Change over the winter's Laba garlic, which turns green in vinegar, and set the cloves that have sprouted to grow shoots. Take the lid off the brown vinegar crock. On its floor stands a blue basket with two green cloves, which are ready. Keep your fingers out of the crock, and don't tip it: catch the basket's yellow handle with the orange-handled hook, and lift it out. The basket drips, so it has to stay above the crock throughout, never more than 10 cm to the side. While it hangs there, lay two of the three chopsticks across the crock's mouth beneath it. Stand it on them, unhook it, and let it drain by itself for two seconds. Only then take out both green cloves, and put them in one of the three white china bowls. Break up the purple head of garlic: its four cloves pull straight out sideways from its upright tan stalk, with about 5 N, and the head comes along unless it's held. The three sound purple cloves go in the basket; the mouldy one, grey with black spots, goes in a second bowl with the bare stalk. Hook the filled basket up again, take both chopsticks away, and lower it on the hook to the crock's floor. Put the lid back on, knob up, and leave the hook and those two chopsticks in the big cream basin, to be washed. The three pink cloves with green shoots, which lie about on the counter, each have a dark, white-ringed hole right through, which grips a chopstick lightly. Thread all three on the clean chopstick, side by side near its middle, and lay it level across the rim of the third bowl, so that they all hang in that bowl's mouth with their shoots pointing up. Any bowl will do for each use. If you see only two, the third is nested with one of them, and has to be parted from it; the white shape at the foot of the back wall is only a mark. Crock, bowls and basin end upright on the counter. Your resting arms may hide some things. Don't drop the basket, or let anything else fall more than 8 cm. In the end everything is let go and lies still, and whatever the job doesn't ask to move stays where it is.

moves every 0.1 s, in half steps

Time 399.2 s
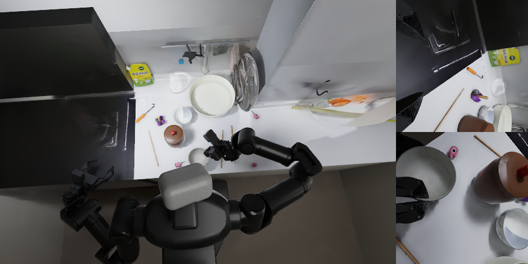C573 R505787307459590518564514576003e605715273 L372773291525558578594503467092e413757184

hold
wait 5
R500484500
R500468500
R498450501
R498438504
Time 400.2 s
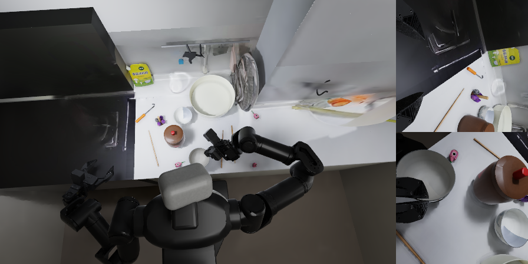C573 R505781306461590517564514575002e605713274 L372773291525558578594503467092e413757184

R495440507
R495448507
R497468503
R498486504
R497494500
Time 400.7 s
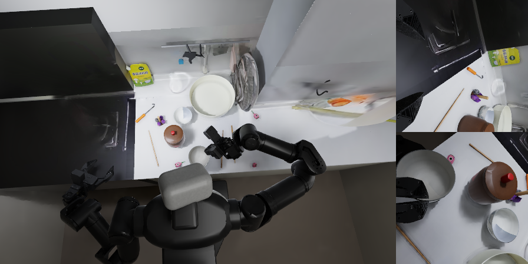C573 R505773307460590518564513575002e605709275 L372773291525558578594503467092e413757184

R497494500
R497494500
R496494501
R497496500
R497496500
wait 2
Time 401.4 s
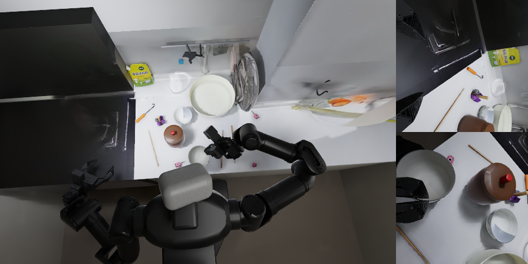C573 R505773307460590518564514575002e605709275 L372773291525558578594503467092e413757184

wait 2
R506500523498512501499
R511500548497526503499
R519500577497540505499
R523502589495546507499
R528508595494548505499
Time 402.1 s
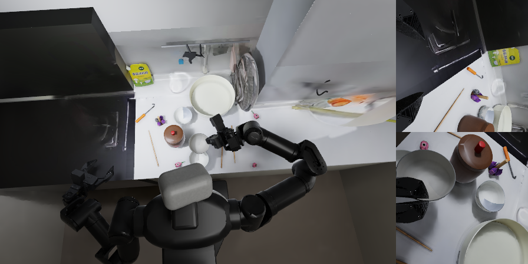C573 R508771324462588528583518553002e605709275 L372773291525558578594503467092e413757184

R526512592494546505499
R519532580495532504499
R514550568495522504499
R512568552496512501499
R508576542
